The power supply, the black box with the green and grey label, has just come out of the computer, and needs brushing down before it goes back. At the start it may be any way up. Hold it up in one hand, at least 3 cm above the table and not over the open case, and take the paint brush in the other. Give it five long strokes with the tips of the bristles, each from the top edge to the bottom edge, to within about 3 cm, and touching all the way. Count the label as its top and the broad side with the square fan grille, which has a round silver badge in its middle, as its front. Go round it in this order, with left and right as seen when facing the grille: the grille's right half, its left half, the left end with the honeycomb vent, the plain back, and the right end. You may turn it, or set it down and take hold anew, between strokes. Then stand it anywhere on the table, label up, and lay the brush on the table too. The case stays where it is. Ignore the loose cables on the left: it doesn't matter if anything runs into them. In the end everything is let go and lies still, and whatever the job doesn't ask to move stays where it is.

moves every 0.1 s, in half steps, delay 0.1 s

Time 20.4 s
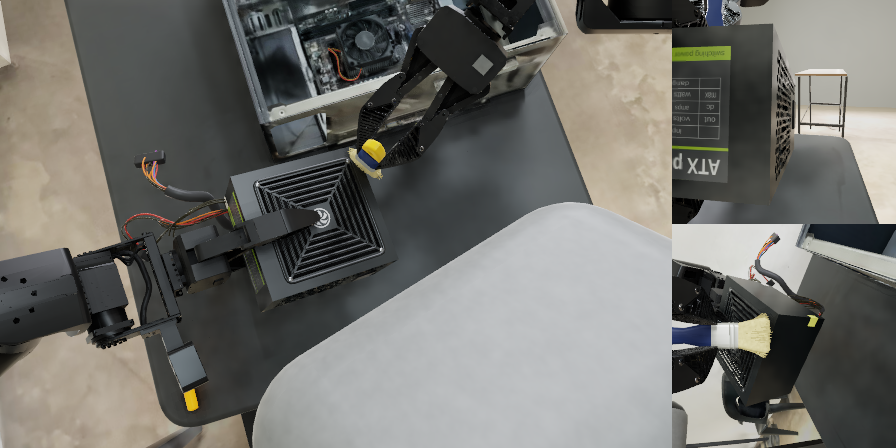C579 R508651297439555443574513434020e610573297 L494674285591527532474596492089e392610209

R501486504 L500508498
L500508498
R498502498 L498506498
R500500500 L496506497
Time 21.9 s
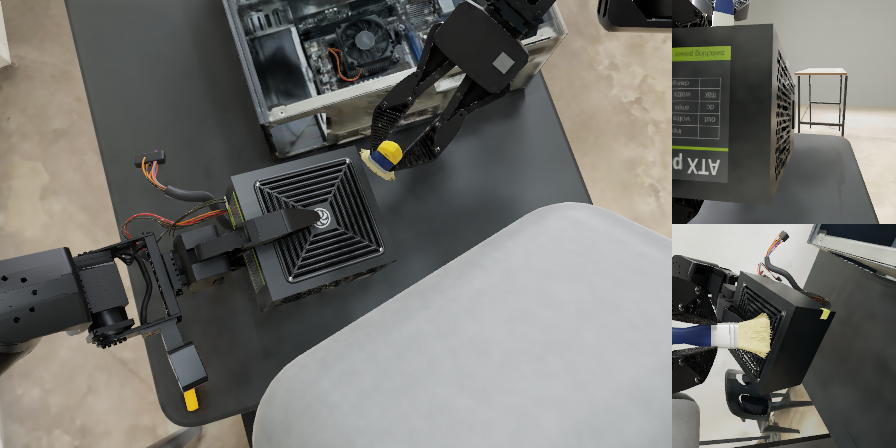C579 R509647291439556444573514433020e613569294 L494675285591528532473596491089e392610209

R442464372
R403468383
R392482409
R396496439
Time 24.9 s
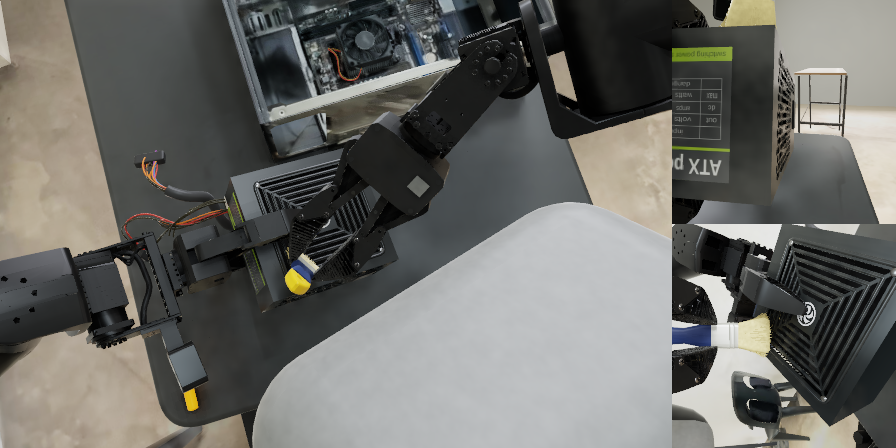C579 R490646267439555443574514434020e603563299 L494675285591528532473596491089e392610209

R531518510
R532518513
R524514511
R524514511
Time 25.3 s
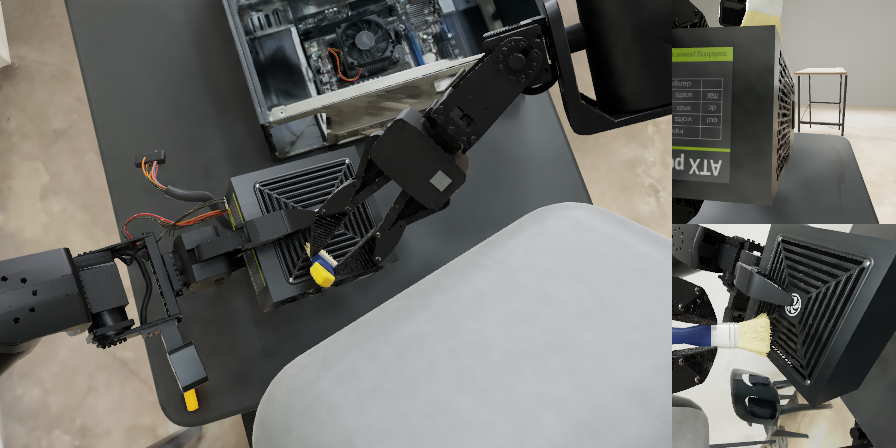C579 R495648268438554443574515434020e607565297 L494675284590528532473596491089e392610209

R528516512
R532516513
R534516513
R524512511
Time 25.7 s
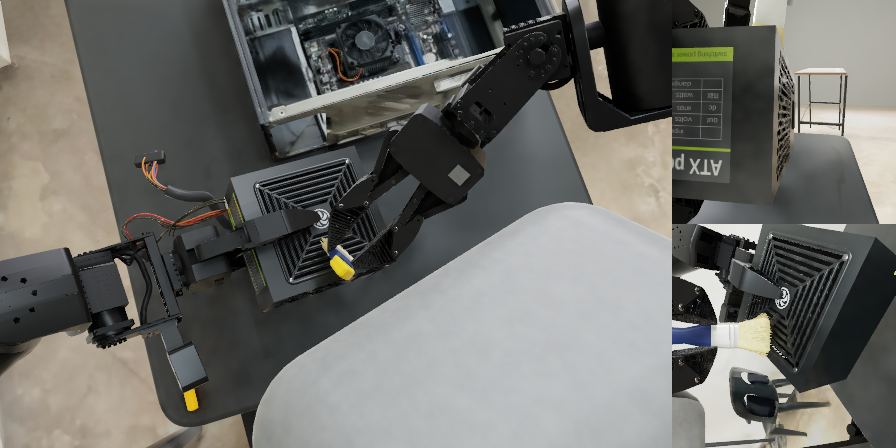C579 R500649270439554443574515434020e610566295 L494675284591528532473596491089e392610209

R522512511
R528514512
R534514513
R532516513
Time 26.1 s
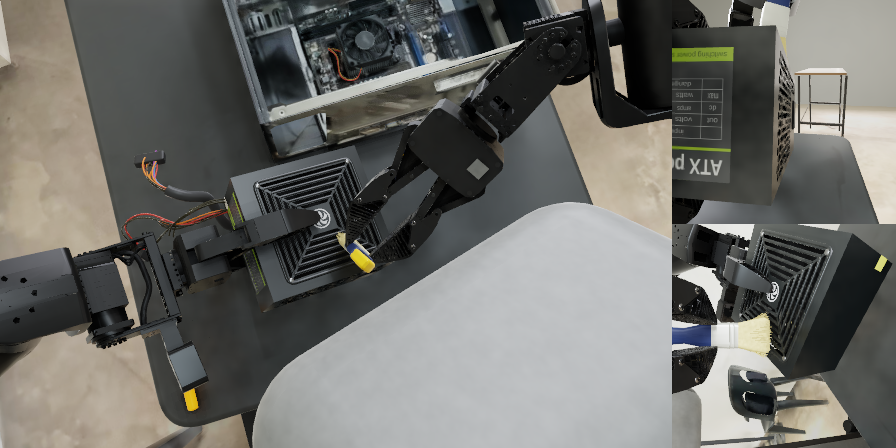C579 R504650271439555443574514434020e614567294 L494675285591528532473596491089e392610209

R522512511
R522512511
R528512512
R532514513
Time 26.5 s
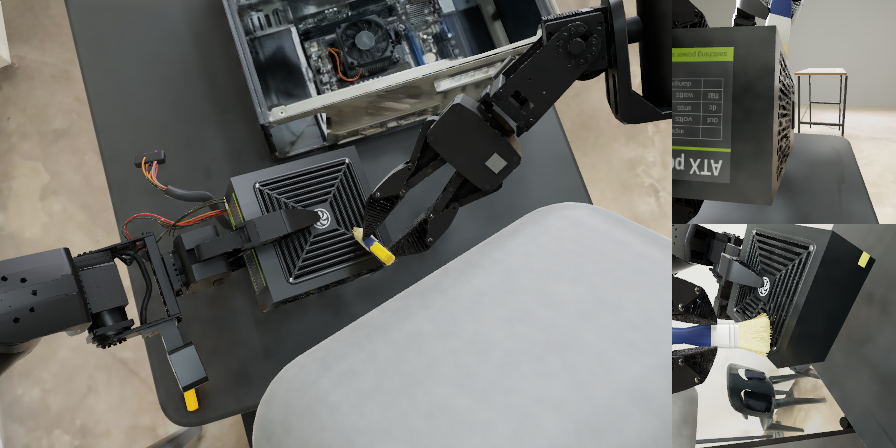C579 R509652273439555443574514434020e617568292 L494675285591528532473596491089e392610209

R523514509
R519514508
R523514509
R534468513
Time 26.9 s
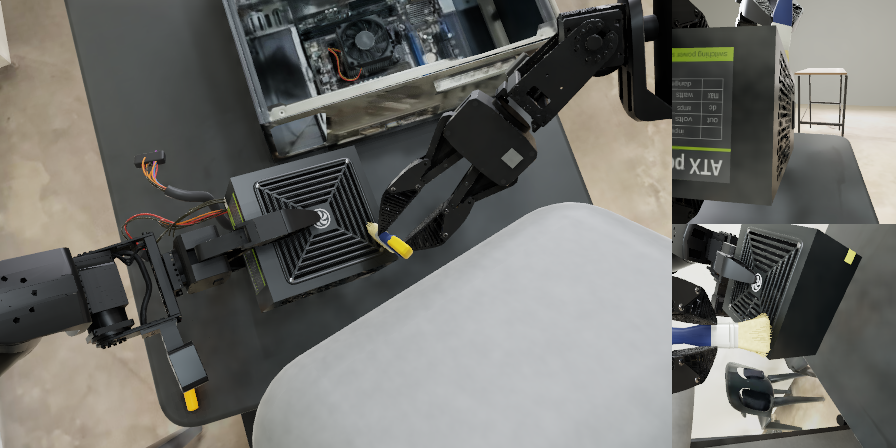C579 R512653274439555443574515434020e621568289 L494675284590528532473596491089e392610209

R542420514
R520430512 L500504498
R503476507 L500506498
R500502500 L500506498
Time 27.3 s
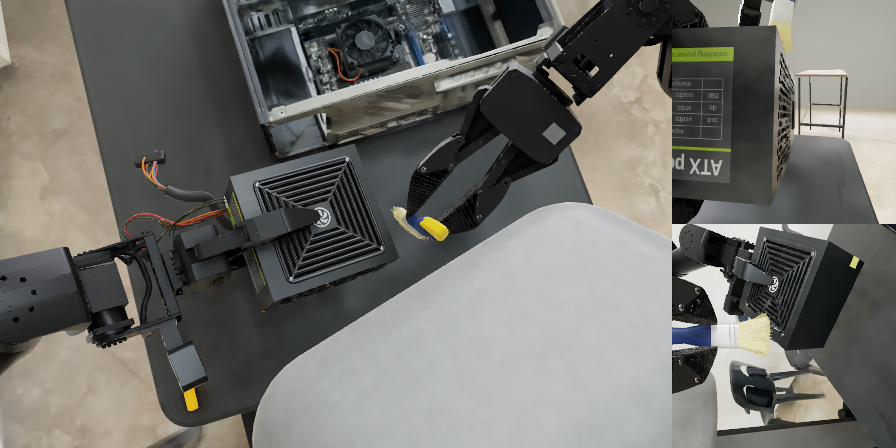C579 R517643276439555443574514434020e626567283 L494675285591527532474596492089e392610209

L500504500
L498504500
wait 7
R501482504 L500500500491498496490
R504464511 L500500500483494495490
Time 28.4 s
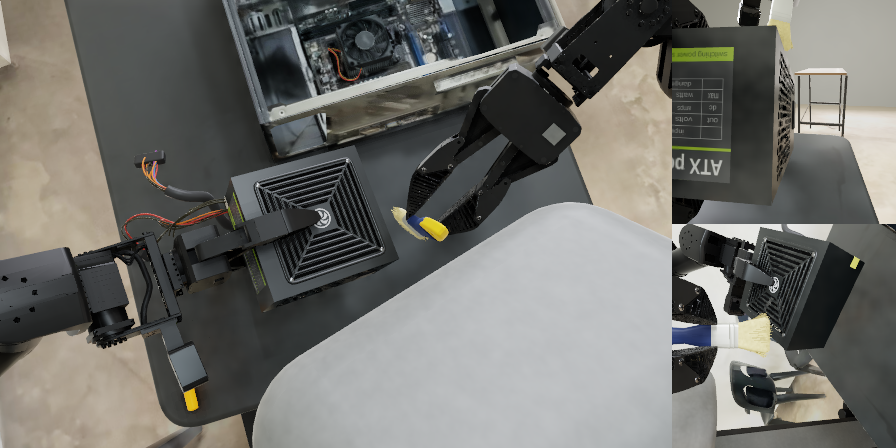C579 R518643276439555443574514434020e626566283 L494675285591528532474596490089e392610209

R487456516 L500500500464490489490
R468456518 L500498498449484482490
R442466515 L500500498435480477490
R426474514 L501502496426478473490
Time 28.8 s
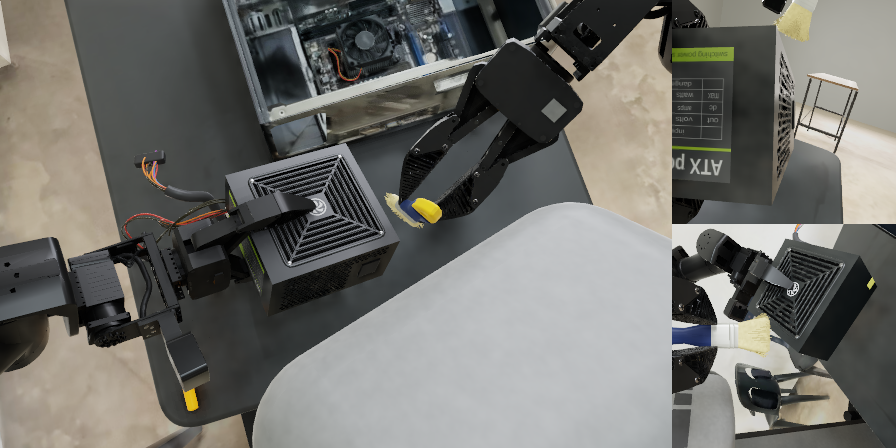C579 R511634280438555444573514433020e622561285 L494675286590528533490588453089e392611210

R420480504 L504502493424480473490
R416478502 L504502493424480473490
R416486491 L504500493424480471490e502510480
R418494484 L506498489424480471490e501506476
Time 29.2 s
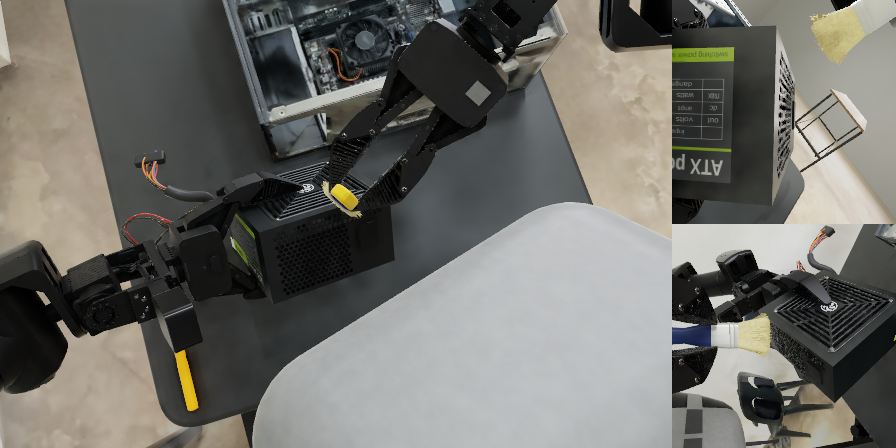C579 R497631280438555444573514434020e610556292 L493676286590529533513555417089e393611209

R431510478 L508492489434480473490
R439520478 L508486491443484477490
R462522484 L508488491460492484490
R478518489 L508488491478498489490
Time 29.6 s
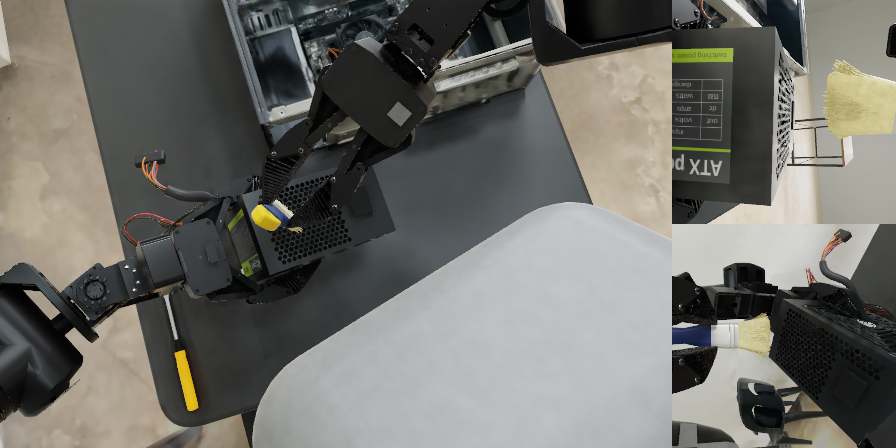C579 R483633277439555443574514434020e597554298 L493677285590529533533508406089e393612206

R490510498 L507486495491500492490
R496504497 L507488495
L507488495
L507488495
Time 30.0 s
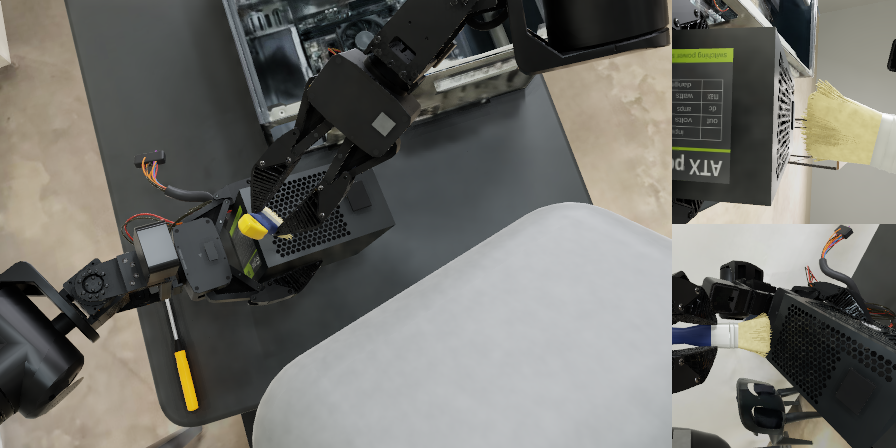C579 R481635276439555443574514434020e594555299 L493677285590529533535500406089e392611206

L507488495
L505490497
L502492498
L502496500
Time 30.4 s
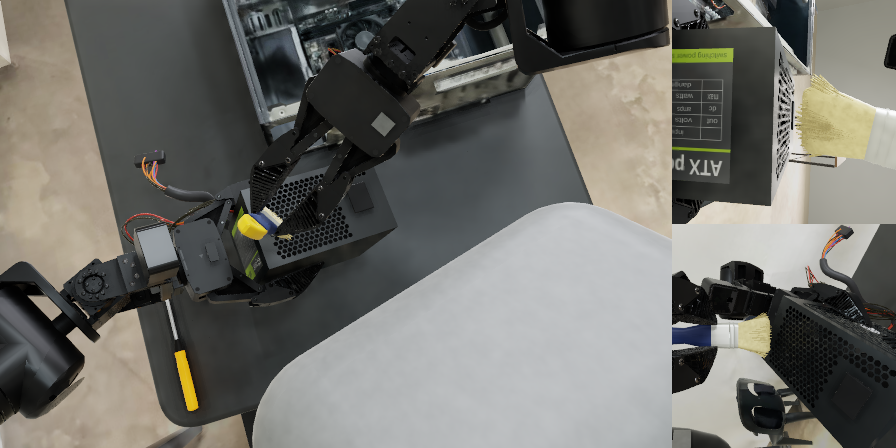C579 R481635276439555443574514434020e594555299 L494676284590528532533500406089e392611206

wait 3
R500502500
R498506500
R498506500
R498508500
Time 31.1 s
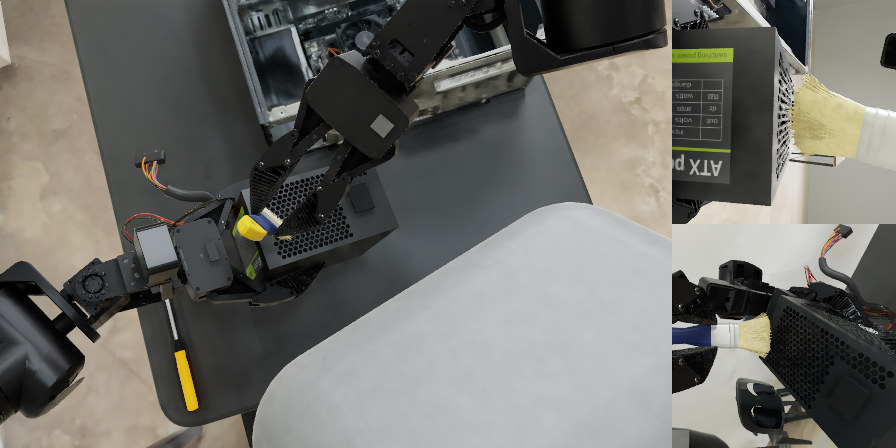C579 R481635276439555443574514434020e594555299 L494676284591528532533500406089e392611206

R498508500
R498506500
R498506500
R498508502
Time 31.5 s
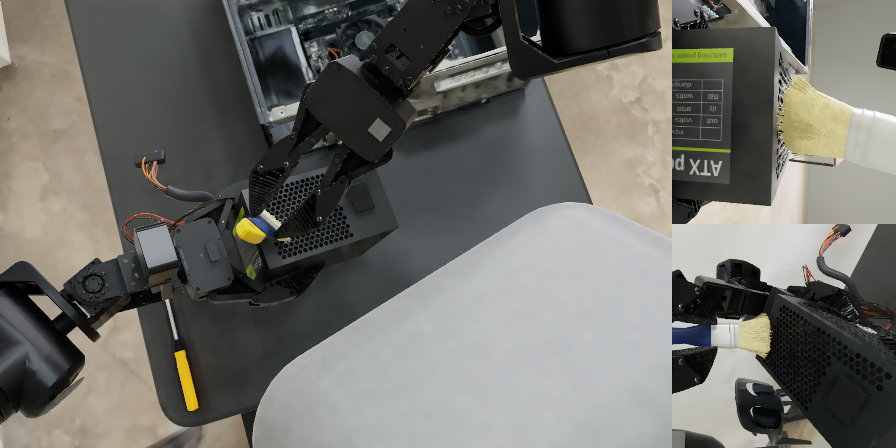C579 R480637276439555443574514434020e593556300 L494676284591528532533500406089e392611206

R500506500
R500500500
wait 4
R502502500
R502504500
R513508505
R523512509
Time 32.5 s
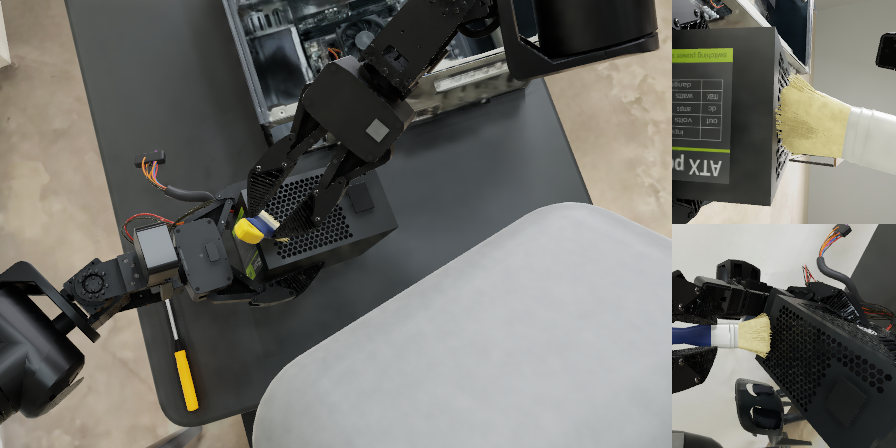C579 R481637276439555443574514434020e594556300 L494676284591528532533500406089e392611206

R530514512
R531514510
R531514510
R529512510
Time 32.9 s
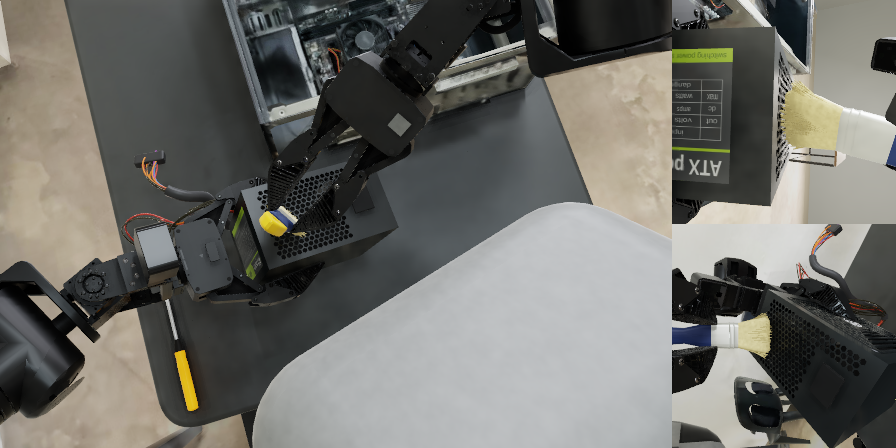C579 R485638277439555443574514434020e597557299 L494676284591528532533500406089e392611206

R529514510
R530514512
R532514513
R532514513
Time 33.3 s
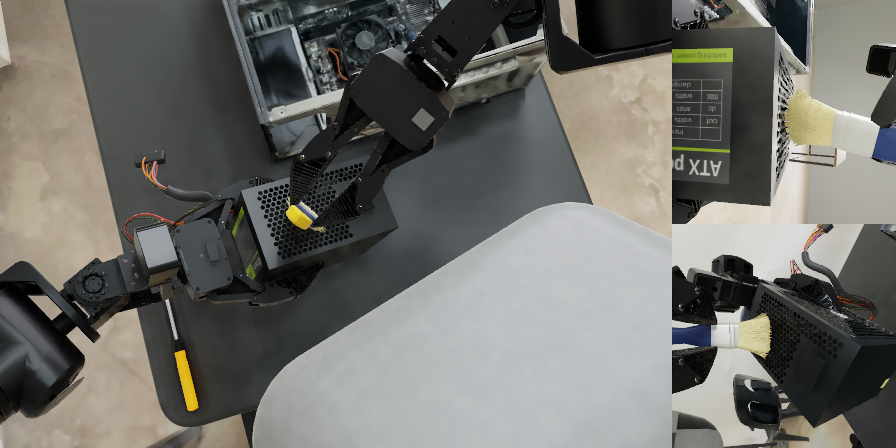C579 R491640279439555443574514434020e601559298 L494676284591528532533500406089e392611206

R524510511
R524514511
R526516511
R530520512
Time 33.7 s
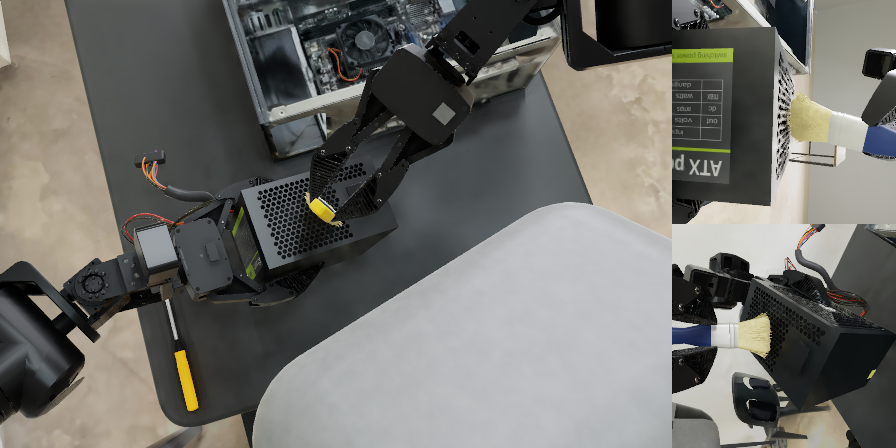C579 R495641280439555443574515434020e604560297 L494676284591528532533500406089e392611206

R532520513
R524516511
R524518511
R527518509
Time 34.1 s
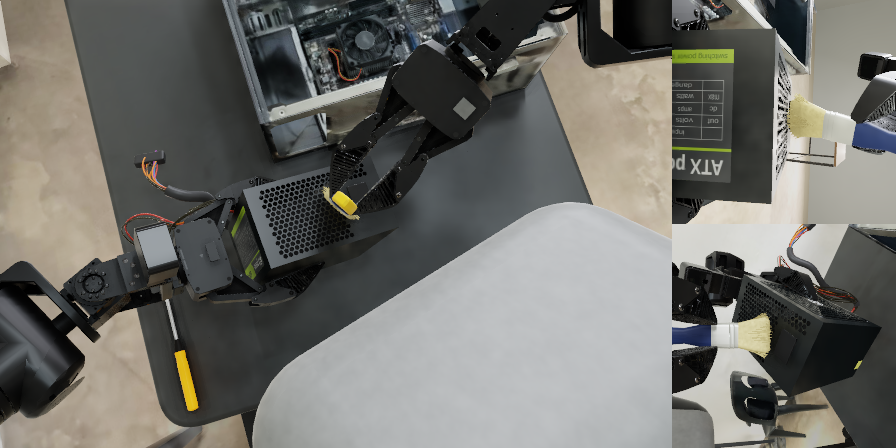C579 R499643282439555443574515434020e607561296 L494676284591528532533500406089e392611206

R533518511
R533516511
R524512511
R522512511
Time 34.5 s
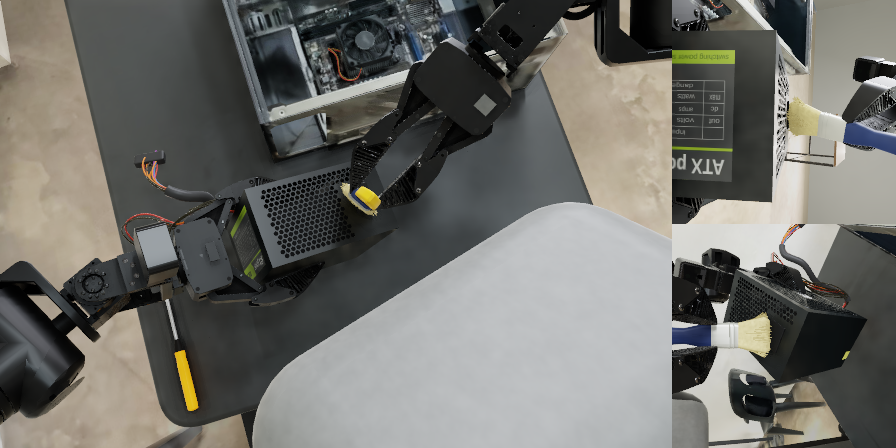C579 R504645284439555443574514434020e611563294 L494676284591528532533500406089e392611206

R526512511
R531514510
R523514509
R519512508
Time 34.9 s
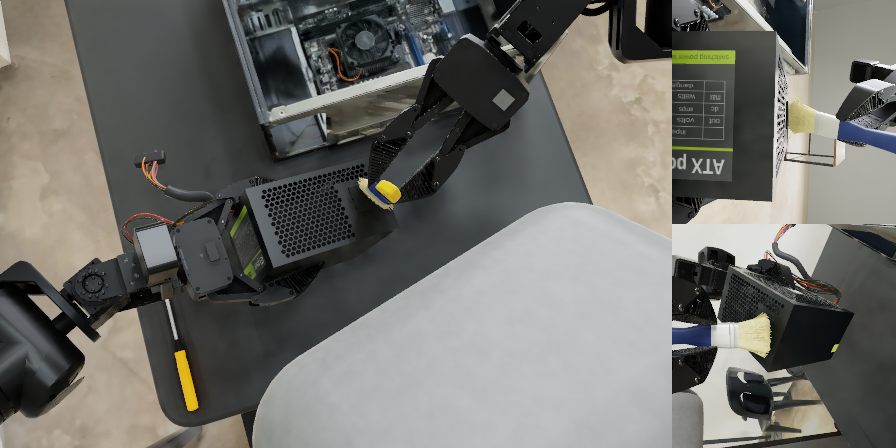C579 R509648286439555443574514434020e613564293 L494676284591528532533500406089e392611206

R521514508
R515512505
R523470509
R533428511
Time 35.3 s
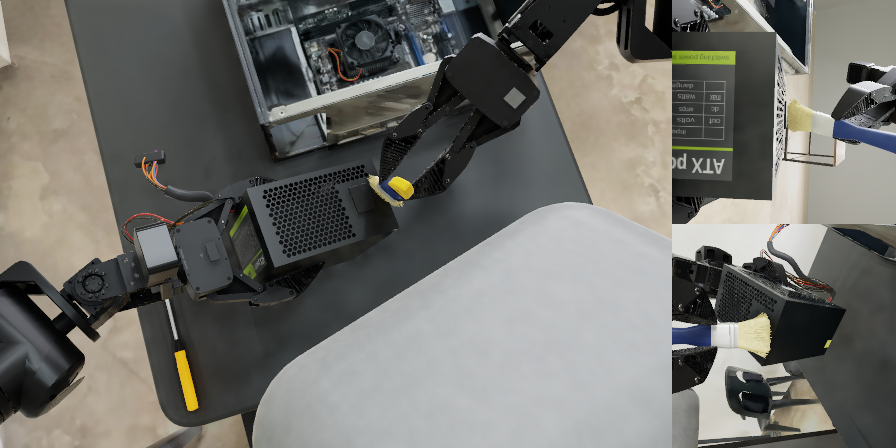C579 R513648287439555443574513434020e615565292 L494676284591528532533500406089e392611206

R518442514
R503482507
hold
hold
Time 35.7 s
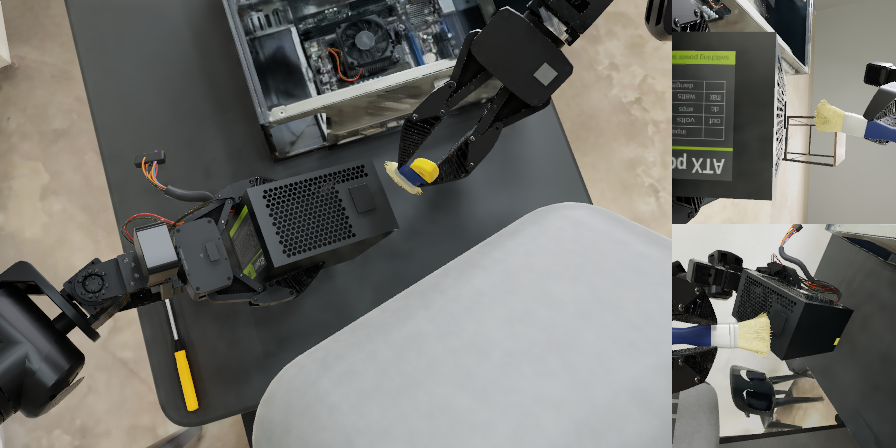C579 R515640288439555443574514434020e619562288 L494676284591528532533500406089e392611206

R500500500
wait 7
R501496496 L500492500496496491490
R500492492 L500484500490494480490
R488488479 L500494498468490477490
R478484467 L498508500447484479490
R461478449 L498506498433482477490
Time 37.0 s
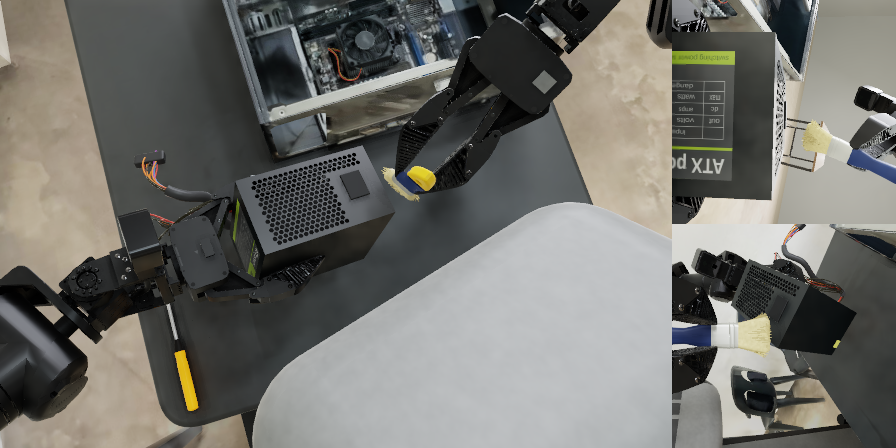C579 R513639284439555444573514434020e619560288 L494674286591521536540474412089e392611205

R447476440 L500498498428480473490
R437472437 L500500498426480473490
R434474440 L502498498426480473490
R427488447 L500498500426478473490
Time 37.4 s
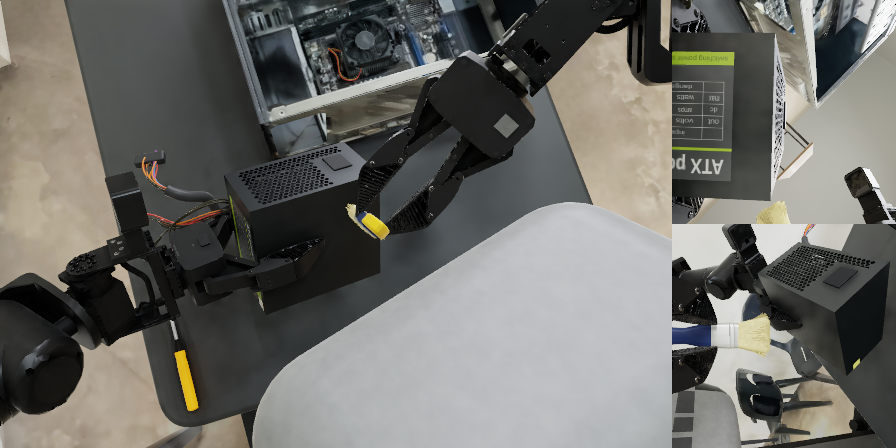C579 R501634273438555444573514433020e612555290 L493675286589524539542425449089e392610205

R423500454 L500498498426478473490e500504498
R428522461 L500500498434482475490e502510498
R435538469 L498500498442484476490
R455540481 L498500498458490484490
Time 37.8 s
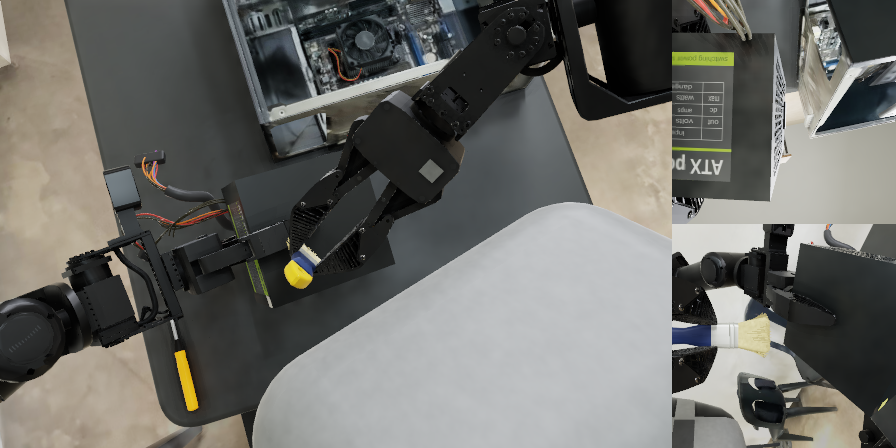C579 R488636266438555444573515434020e601552295 L493675286588527540533406492089e392610205

R472532486 L501500494475496491490
R487518495 L503496496489498494490
R496506497 L503496496
L503496495
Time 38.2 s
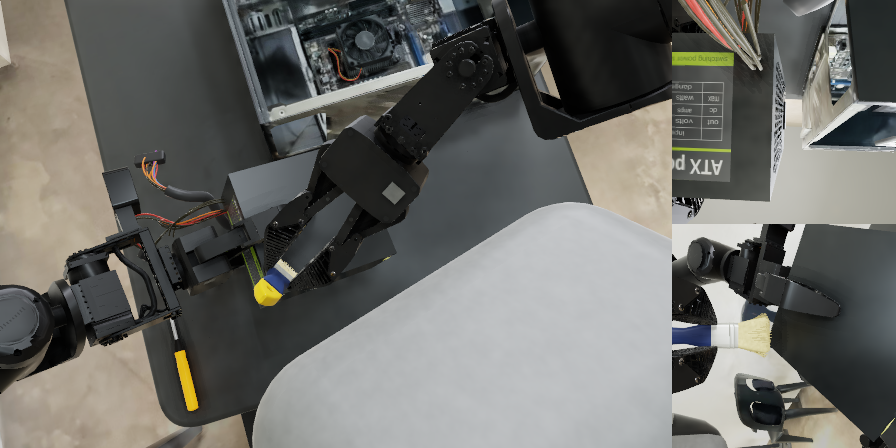C579 R483642264439555443574514434020e593555299 L493676286587529540527404509089e392610206

L503496495
L504496493
L504496493
L503498495
hold
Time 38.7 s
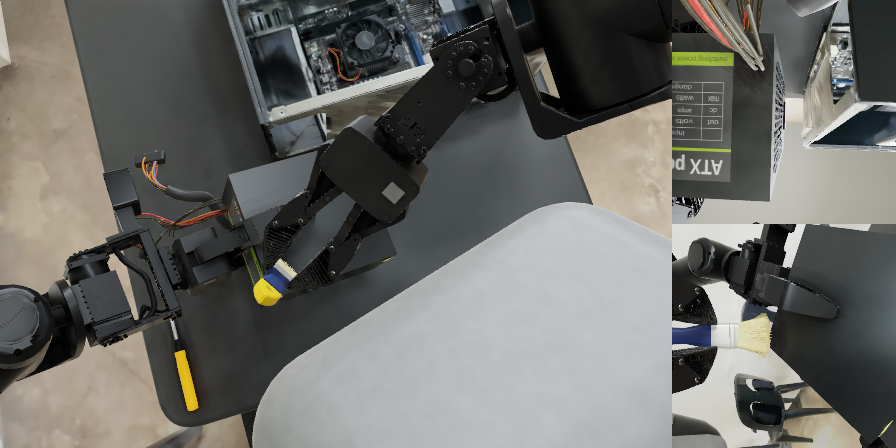C579 R483641264439555443574514434020e593555299 L493676286588528539527404509089e392610206

hold
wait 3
R500504500
R498506500
R498506500
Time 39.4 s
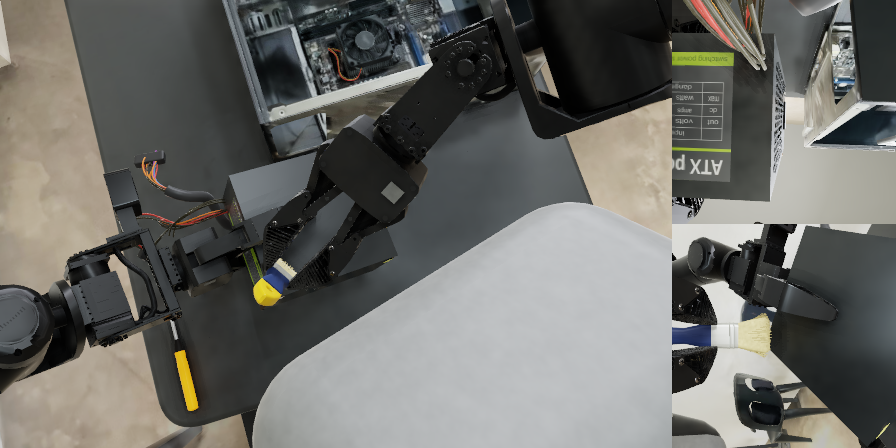C579 R483642264439555443574514434020e593555299 L493675285588528539526404509089e392610206

R498508500
R498508498
R498506498
R498506498
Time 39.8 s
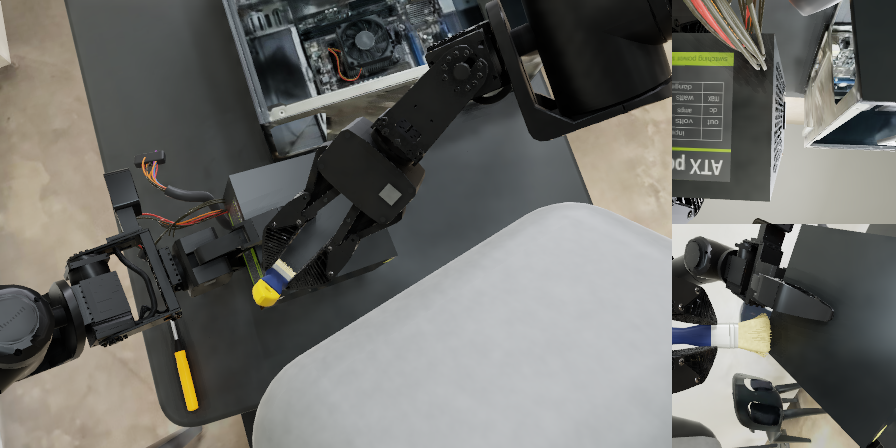C579 R483643264439555443574514434020e592556300 L493675285588528539526404509089e392610206

R498508500
R498508498
R498508498
R498510498
